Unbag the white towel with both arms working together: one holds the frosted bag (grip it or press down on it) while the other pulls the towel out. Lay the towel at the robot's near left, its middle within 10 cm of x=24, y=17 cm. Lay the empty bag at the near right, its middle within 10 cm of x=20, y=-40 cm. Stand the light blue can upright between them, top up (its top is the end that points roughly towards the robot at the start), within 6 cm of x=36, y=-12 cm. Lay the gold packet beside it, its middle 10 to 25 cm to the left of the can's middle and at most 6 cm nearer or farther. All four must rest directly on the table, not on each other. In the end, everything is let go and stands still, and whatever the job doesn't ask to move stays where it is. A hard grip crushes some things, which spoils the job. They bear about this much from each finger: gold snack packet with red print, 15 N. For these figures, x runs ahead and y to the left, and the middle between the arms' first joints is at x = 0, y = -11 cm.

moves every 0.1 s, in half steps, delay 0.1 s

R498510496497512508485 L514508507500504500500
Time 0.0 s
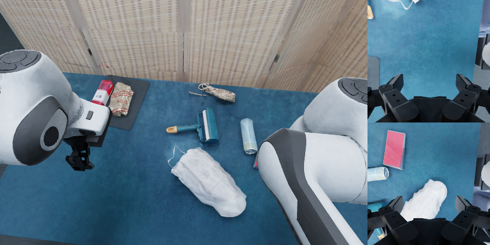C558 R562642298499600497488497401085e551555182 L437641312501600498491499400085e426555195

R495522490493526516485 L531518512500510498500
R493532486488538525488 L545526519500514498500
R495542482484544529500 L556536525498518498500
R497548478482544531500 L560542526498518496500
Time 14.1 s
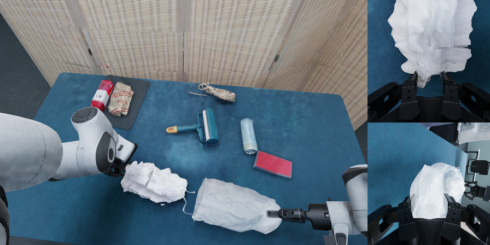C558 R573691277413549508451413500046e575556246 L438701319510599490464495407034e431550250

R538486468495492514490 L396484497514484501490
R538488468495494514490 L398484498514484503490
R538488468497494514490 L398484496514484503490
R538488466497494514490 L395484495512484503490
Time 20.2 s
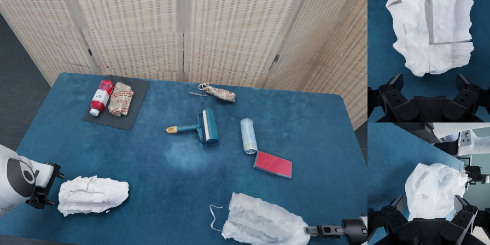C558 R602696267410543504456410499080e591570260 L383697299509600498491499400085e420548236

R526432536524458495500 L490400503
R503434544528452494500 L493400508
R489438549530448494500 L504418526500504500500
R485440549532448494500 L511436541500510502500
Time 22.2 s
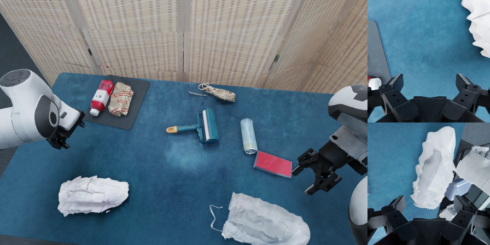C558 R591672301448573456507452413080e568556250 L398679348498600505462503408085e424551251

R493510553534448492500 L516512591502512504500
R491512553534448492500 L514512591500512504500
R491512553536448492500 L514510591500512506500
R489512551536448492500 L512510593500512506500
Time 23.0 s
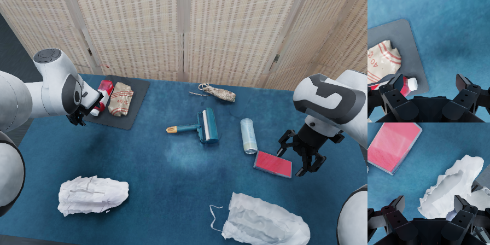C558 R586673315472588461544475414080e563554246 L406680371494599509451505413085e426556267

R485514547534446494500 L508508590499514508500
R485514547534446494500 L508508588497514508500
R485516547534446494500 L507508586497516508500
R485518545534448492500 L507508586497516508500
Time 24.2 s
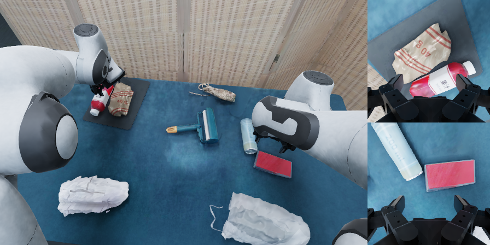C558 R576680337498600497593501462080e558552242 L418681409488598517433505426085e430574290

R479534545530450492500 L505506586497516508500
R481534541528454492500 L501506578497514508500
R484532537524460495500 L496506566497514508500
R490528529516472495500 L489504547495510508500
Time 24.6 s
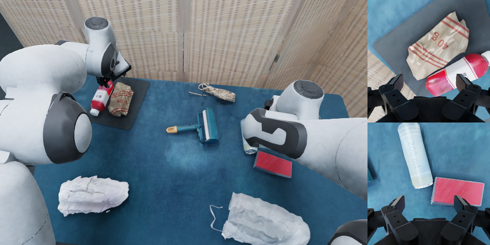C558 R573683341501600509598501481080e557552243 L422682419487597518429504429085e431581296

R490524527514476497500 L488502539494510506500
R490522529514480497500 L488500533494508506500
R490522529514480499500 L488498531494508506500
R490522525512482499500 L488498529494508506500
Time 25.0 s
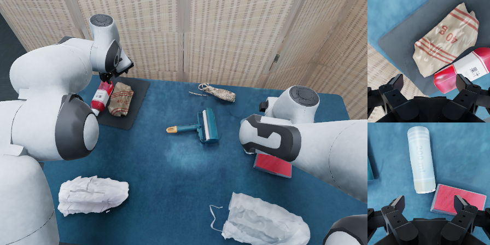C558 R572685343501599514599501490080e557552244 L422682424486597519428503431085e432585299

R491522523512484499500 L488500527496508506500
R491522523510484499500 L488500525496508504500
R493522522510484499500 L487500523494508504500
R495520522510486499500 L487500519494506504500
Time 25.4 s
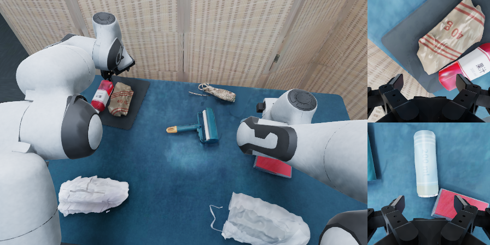C558 R571686345500598517600501496080e557553245 L423682427486597519426503432085e432588300

R497518520508490498500 L485500515494506504500
R501516516506492498500 L485500509494504504500
R501514514506494500500 L482498505494504504500
R501512514506494500500 L482498503494504504500
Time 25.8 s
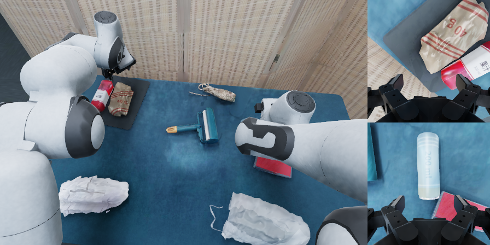C558 R570686345500598518600500497080e557553246 L424683428485597520426502433085e432589301

R501512512506494500500 L482496501494504504500
R503512510 L482496501494504504500
R502510506 L484498501
R502506504 L486500503
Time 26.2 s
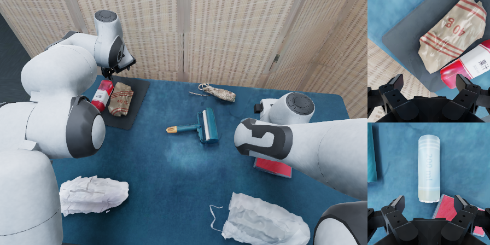C558 R570688347500598521600500500080e557553247 L423682428484597518425500434085e432590302

L490502503
L494502500
R498496502
R498496502
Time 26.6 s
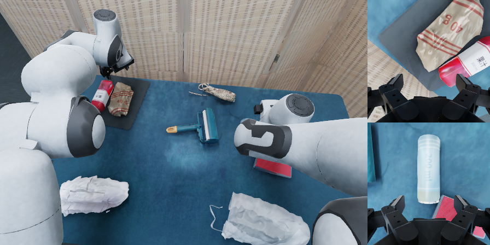C558 R570688347500598521600500500080e557554248 L421682429484597517425499434085e432591302

R500496502
R500496502
R500496502
R500496502
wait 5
R499512510 L494514524506500504485
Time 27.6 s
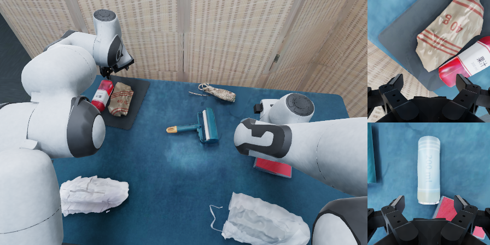C558 R570688347500598521600500500080e557554248 L421682429484597517425499434085e432592302

R499526522 L485528549511502509485
R500534528 L482536561515502511488
R498548536498502500500 L477552580519500513500
R499558540 L476560592521500513500
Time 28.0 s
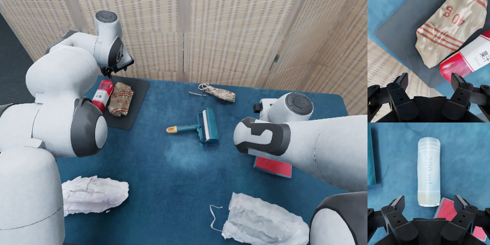C558 R570690350500598521600501499080e557555252 L418686434479595521424498435070e432598305

R501556540 L480556589521500513500
R500560538 L481564587521500513500
R500558534 L483568581519498511500
R502548526 L488556567517498509500
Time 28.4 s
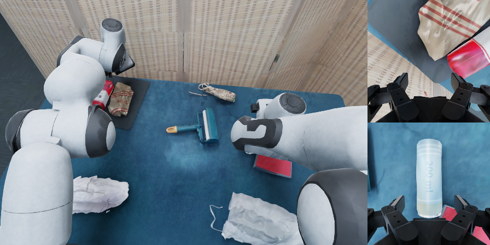C558 R570696353500598520600501499080e557558258 L416694442475593526423498436070e432609309

R501548522 L493556553514498505500
R501546520 L495550540510498503500
R503544520 L496546534510498501500
R503534516 L494532526508498501500
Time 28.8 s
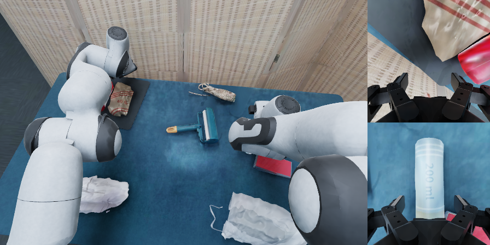C558 R570701355500598520600501498080e558561262 L415702447473592529423498436070e431621311

R503532516 L493528520506496500500
R501528514 L491524517506496500500
R501528514 L491524515506496500500
R501528514 L491524511504496500500
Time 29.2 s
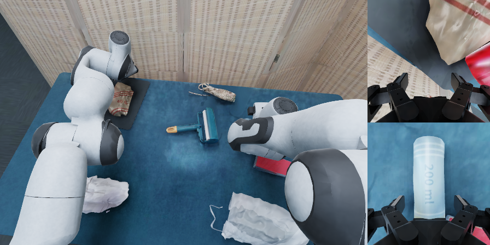C558 R570704355500598520600501498080e558563265 L415705448473591531423498437070e431627312

R501526512 L493524510
R503526512 L493524508
R503526512 L493524508
R503522512 L493518508504496498500
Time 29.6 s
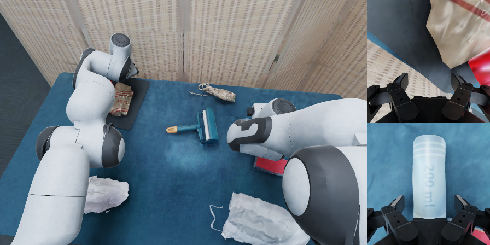C558 R570707356500598520600501498080e558564267 L415708449472591531423498437070e431632312

R501518510 L492512506504496498500
R501514510 L494508506
R501512510 L494504504
R501512510 L494504504
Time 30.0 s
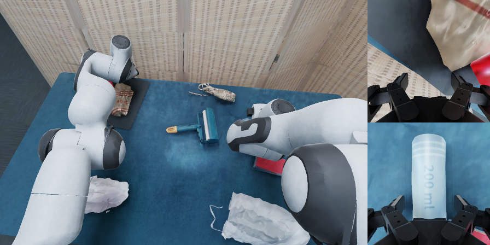C558 R570707356500598520600501498080e558565268 L415709449472591531423498437070e430635311

R501512508 L494504504
R500512506 L496504502
R500510504 L498504502
R500506504 L502504500
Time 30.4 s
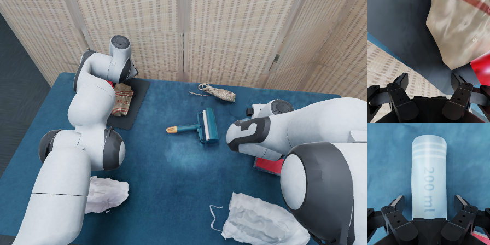C558 R570709357500598520600500499080e558566268 L414709449472591532424499435070e430636311

hold
hold
hold
hold
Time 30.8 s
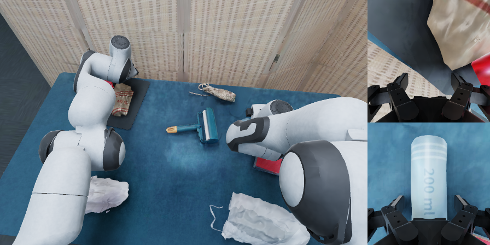C558 R570709358500598520600500499080e559566269 L414709449473591532424500435070e430636311

R500498496
R500498496
R500498496
R500498496
R500498496
R500498496500500500460
R500498496500500500460
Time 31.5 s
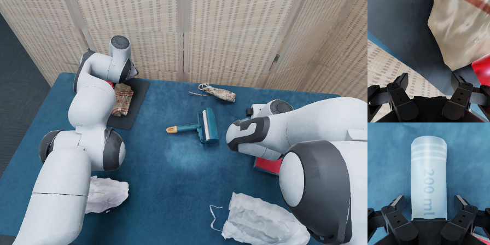C558 R570709358500598521600500499072e559566269 L414710449473591532424500435070e430636311

R500498496500500500460 L502502496
R500498496500500500460 L504502494500504500500
R500498496500500500460 L505500488500506500500
R500498496500500500460 L507498482498508500500
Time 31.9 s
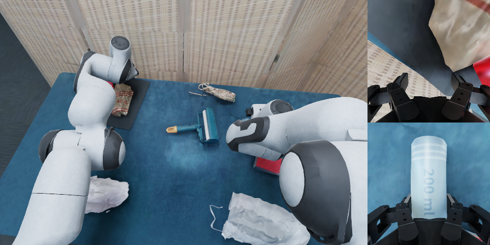C558 R570709358500598521600500499051e559566269 L415711450474590533423501436070e430633311

R500498496500500500460 L508494473496510500500
R500498496500500500460 L510490467496512500500
R498468494492504504490 L514490461494514502500
R495438490487510509490 L517490457494516502500
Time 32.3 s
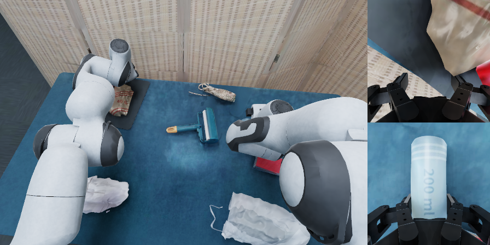C558 R570708357499598519600501498051e559565267 L416711448476590535421502439070e431625311

R493424490483512511490 L519490457494516502500
R485410485477518515490 L525490450494520502500
R479408477471524520490 L528490442494524500500
R470422464465528524490 L532490430492524501500
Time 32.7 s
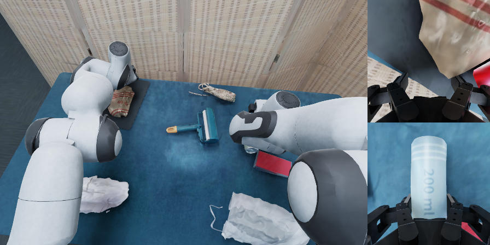C558 R567698353492599509599509491051e558561262 L418711444478591536416502446070e432615310

R463434456464530526490 L535490418492524501500
R459444452462530526490 L530490404490512499500
R457450451460530527490 L526490396490500499500
R457452453459530525490 L519488391490494499500
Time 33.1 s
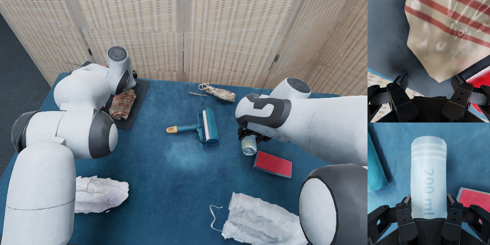C558 R561691345478597493595519475051e559558257 L421711434481592534414501449070e433605308

R461454460463528522490 L515488395492490499500
R468458470469524518490 L510488405494492498500
R475464478475520516490 L507488417496492500500
R479470483479516511490 L506488432496494500500
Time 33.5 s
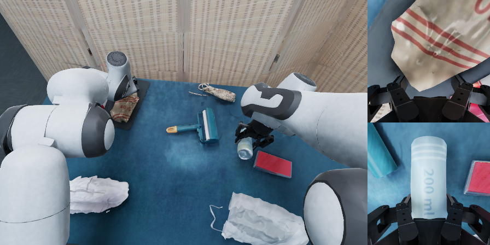C558 R556688339468593483590524463051e559557256 L422711423481593530417501445070e434596304

R481472487481514509490 L506488441
R483474491482512507490 L507486453
R486474495484510507490 L508486461500498502500
R488476495486510507490 L506486466
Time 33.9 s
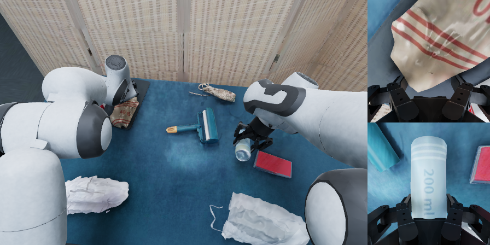C558 R554687337464591479588525459051e559557256 L422711417481594529418501443070e435592302

R490476497486510507490 L506486470
R490478495486510505490 L506486472500500502500
R492478497486508505490 L507486478
R494480500488506503490 L507486484
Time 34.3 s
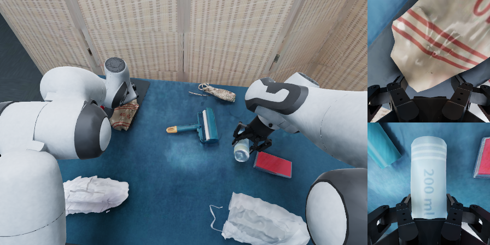C558 R553686335461589477586526456051e560557256 L423711414481594528419501441070e435589301

R496480504490506503490 L505486490
R498482506492506501490 L506486494
R498482506492504501490 L506486496
R498484506492504501490 L506486498
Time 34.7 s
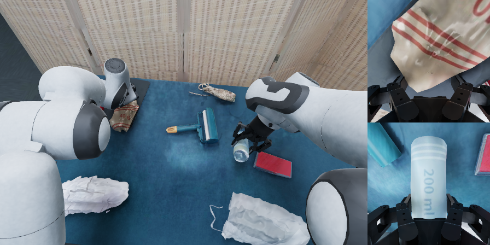C558 R552685335460588476585526454051e560557256 L423711413481594527419501442070e435588300

R500486506494504500490 L504488500
R502492504 L500492500
L498496500
R504504498
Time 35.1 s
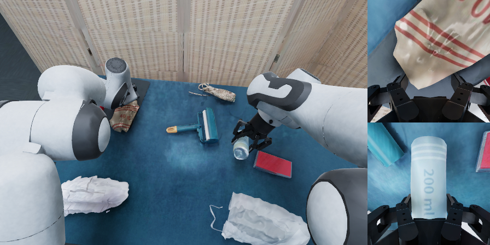C558 R552683336459588475584526452051e560557256 L424709412480594528418500442070e436587300

R504506498
R502506500
R502506500
R502504500
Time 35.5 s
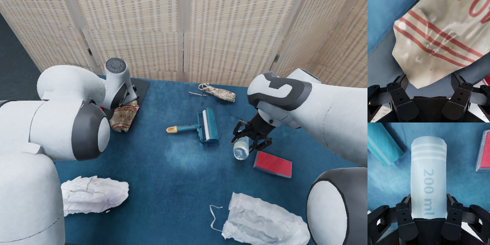C558 R552683336459587475584526452051e560558256 L423709412480594528418500442070e436587300

hold
hold
hold
hold
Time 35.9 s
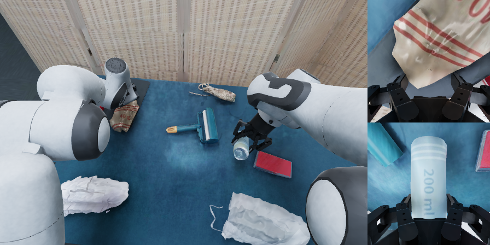C558 R552683336459588474584525452051e560558256 L423709412480594528418500442070e436587300

hold
hold
R485494487490506507490 L503502488498498500500
R468488476481514513490 L506502472496494498500
R452484467473520520490 L512502441492492497500
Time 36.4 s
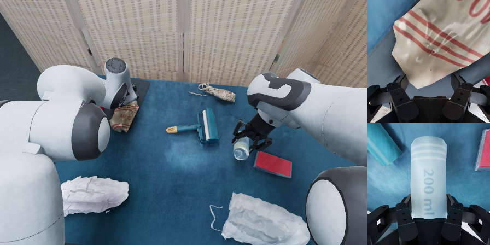C558 R550683333457585471582524449051e560558256 L424710411480594528419500441070e436586299

R442482466471524524490 L519500417490488493500
R452486477477520521490 L517494421490490493500
R453488479479520521490 L523488412487490491500
R449488481477520521490 L528486406487488489500
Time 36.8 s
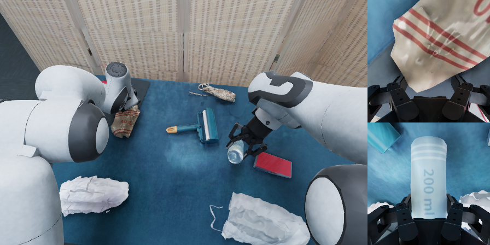C558 R544681328447577465575524439051e560558257 L426711402481596523422499438070e436582296

R447488481479520521490 L530486406485488487500
R441490482477520521490 L536488400485488485500
R437492482477522523490 L539488393483486485500
R441494484477520521490 L536488400483486487500
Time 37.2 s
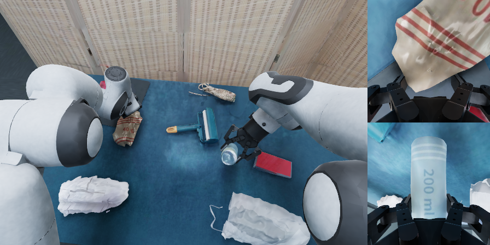C558 R537680326439569462569523431051e560559259 L430711391485597518425500434070e436577293

R439496482477522521490 L540486397483486487500
R435496480475522522490 L542486397485488487500
R439496480477522521490 L540486405485488489500
R436496478477522521490 L544486403487488489500
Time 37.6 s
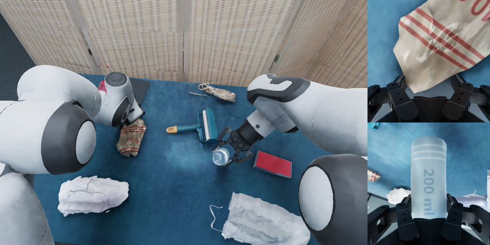C558 R528681323429558460560519422051e560561262 L436711378489599511429500430070e436571287

R434496476475522524490 L546486401487488489500
R438496476477522521490 L544488407489488491500
R438496476475522522490 L548488407489488491500
R436496474475524522490 L552488407491488491500
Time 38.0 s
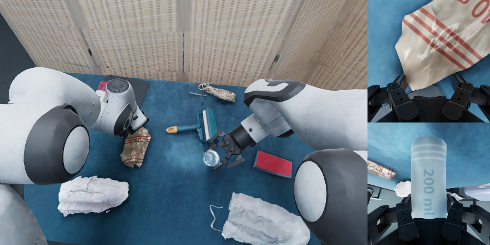C558 R521681321423549460553515417051e560563264 L441712367492599507432500427070e437568283

R440494476475522522490 L551488415491490491500
R440500476475522522490 L555488414494490492500
R438504476475524522490 L557488416496490492500
R445506479475522522490 L553490423498490492500
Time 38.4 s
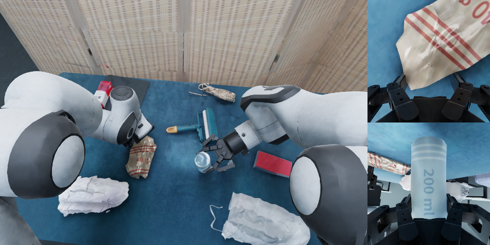C558 R511682318415536462544509410051e560565268 L449712354495600502436499423070e438564278

R451512481477522519490 L551490427498490494500
R459516485479520517490 L544488435500490496500
R467516488483518515490 L539488445500492496500
R471514492485516515490 L533488454500494498500
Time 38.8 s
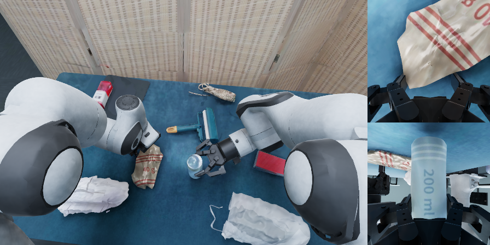C558 R506685316411528464538503408051e561568271 L455712346496600502438499421070e440562275

R476510494487514513490 L528488462500494498500
R480506495489514511490 L522490469
R486500497493512508490 L515490479
R490500497495510508490 L509492487
